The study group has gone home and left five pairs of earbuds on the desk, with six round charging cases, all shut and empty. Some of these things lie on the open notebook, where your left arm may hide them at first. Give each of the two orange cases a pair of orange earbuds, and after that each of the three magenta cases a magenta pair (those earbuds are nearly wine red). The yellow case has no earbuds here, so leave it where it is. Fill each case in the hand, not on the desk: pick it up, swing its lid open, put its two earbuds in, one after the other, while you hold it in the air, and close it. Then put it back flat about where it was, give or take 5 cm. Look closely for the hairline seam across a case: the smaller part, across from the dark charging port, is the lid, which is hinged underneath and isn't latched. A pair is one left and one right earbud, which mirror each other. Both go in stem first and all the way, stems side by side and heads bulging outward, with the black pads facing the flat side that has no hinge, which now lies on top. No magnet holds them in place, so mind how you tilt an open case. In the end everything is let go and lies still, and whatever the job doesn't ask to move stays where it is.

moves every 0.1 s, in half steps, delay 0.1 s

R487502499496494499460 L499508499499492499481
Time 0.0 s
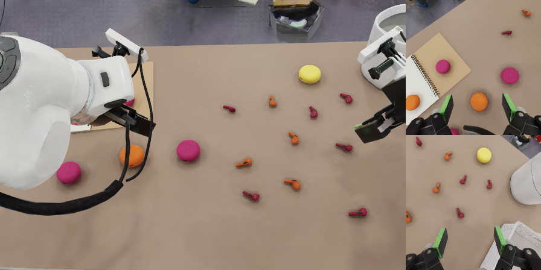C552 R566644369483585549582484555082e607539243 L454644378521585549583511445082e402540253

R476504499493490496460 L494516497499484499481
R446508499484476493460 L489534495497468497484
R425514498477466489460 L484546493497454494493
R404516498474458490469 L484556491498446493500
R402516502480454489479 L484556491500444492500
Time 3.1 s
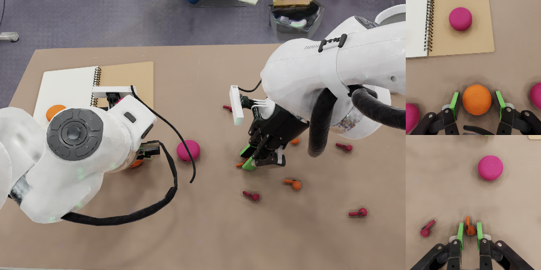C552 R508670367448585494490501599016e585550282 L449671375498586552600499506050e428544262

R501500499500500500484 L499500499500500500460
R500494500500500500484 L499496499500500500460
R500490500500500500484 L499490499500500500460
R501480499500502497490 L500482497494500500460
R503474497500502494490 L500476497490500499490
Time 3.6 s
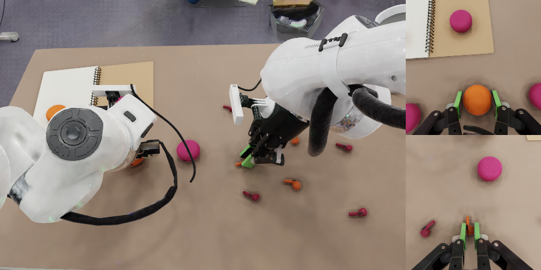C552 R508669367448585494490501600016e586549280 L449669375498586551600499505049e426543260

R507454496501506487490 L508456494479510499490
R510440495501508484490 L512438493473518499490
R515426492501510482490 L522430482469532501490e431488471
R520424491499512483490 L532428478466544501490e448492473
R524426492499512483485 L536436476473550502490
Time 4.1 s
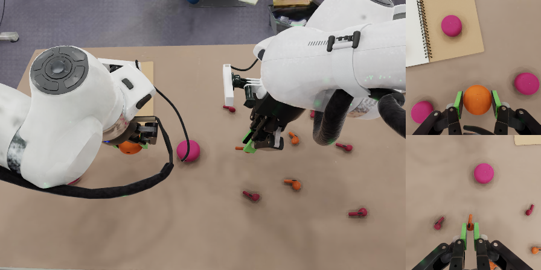C552 R511653366459591499498500600005e589545273 L453656372505595531599500484049e413540257

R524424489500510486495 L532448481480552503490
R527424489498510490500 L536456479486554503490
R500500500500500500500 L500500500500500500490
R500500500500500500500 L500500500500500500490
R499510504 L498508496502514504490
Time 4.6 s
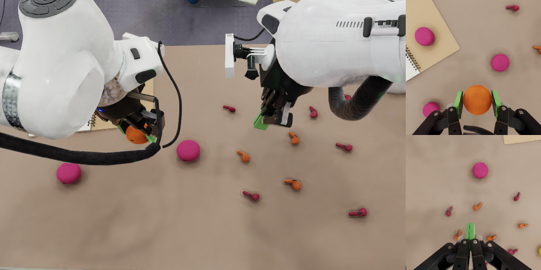C552 R513645365465594500503501600000e594542266 L456651370507597521591502459049e409540256

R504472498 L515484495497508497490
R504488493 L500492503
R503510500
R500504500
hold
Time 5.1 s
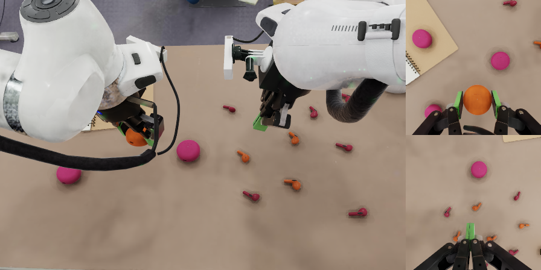C552 R514641365465594501504501600000e593542266 L458649369509598520590501456049e409540256

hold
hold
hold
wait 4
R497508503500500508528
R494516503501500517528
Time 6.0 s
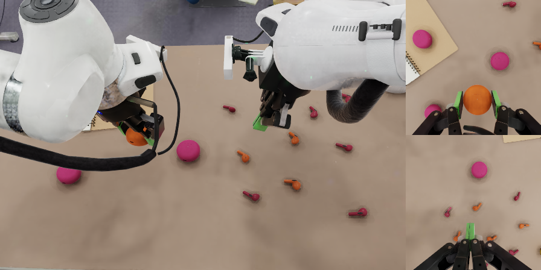C552 R514641365464593501504501600003e593542267 L458649369509598520590500456049e409540255

R488534507503504535525
R482546511502508548515
R482550513505522551506
R482544513509532546500
R478536509510538534500
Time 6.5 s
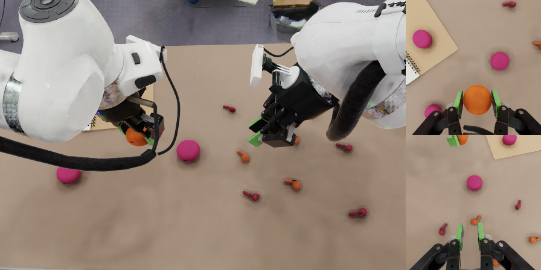C552 R511651367434574511518501598027e592543269 L458649369509598520590500456049e409540255

R486528506506528520500
R488534510508530515500
R486532512503534511500
R489544512504540504500
R489534506501526499500
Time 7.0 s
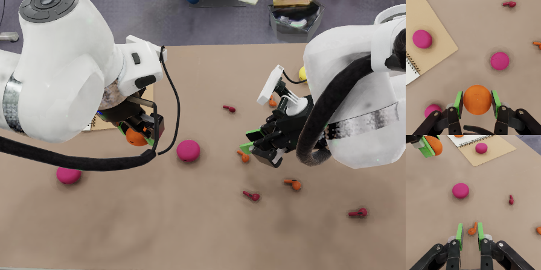C552 R508661368432565534546502589027e588545271 L458649369509598520590500456049e409540255

R492514509503516500500
R499504507500506500500
R499504504
R497502503
hold
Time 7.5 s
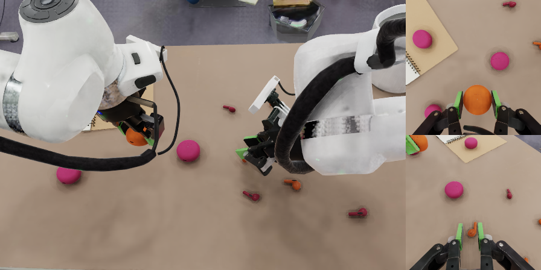C552 R507662369435565539552500586027e585546273 L458649369509598520590500456049e409540255

hold
hold
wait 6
R499514501501504501500
R501530501501508501500
R501538501501508501500
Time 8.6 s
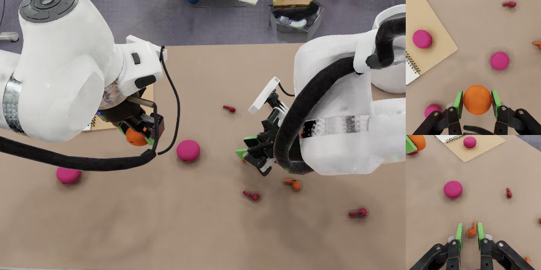C552 R507665369436565541554501584027e585547274 L458649369509598520590500456049e409540255

R500532503
R497514503
R499506501
R500500500500500500472
R499502499500500500472
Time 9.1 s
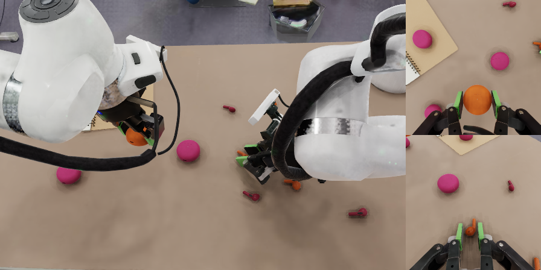C552 R507670370436565542555501583024e582549277 L458649369509598520590500456049e409540255

R501500499500500500476
R501500499500500500482
R501494499500500500482
R501488499500500500482
R501476499494504503490
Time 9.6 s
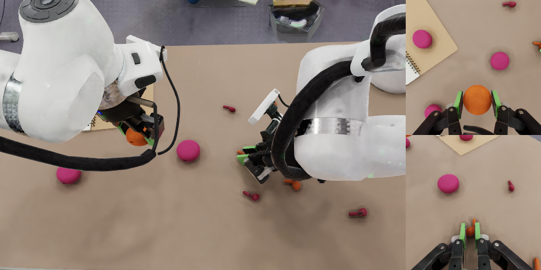C552 R507669370436564542556501583018e583548276 L458649369509598520590500456049e409540255

R500470497489510506490
R501470496476522514490
R501472496465534520490
R503476494456544527490
R501476496450548530490
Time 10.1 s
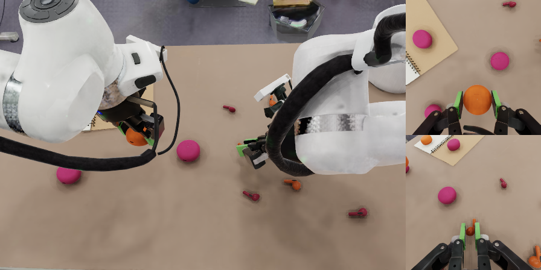C552 R507662370437565542572530562018e585547274 L458649369509598520590500456049e409540255

R503482494450550530490
R503484497449550529490
R501486493449550529490
R500488494447552530490
R503490494450552530490
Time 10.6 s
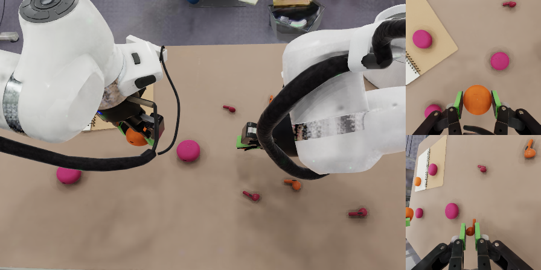C552 R507658369437567540573568501018e586545272 L458649369509598520590500456049e409540255

R500492494451552528490
R503496494451552528490
R503498494451552528490
R503500494450552530490
R501500496451552528490
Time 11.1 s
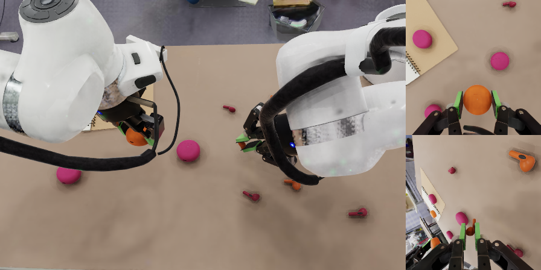C552 R506658369439568540536570438018e587545271 L458649369509598520590500456049e409540255

R500504494450552527490
R501508496450552527490
R501512496451554528490
R501514499451554528490
R499516499458548524490
